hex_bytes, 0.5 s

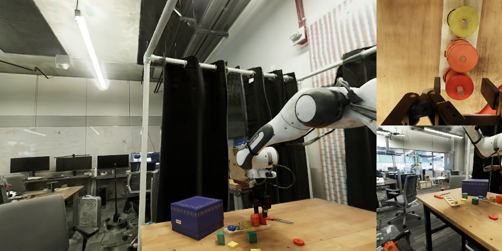R 328 311 925, -1 100 0, -30 0 95, 54. Camera 369, 1 -14 99, 100 5 0

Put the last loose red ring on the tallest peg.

7B456C6A98008008005F4
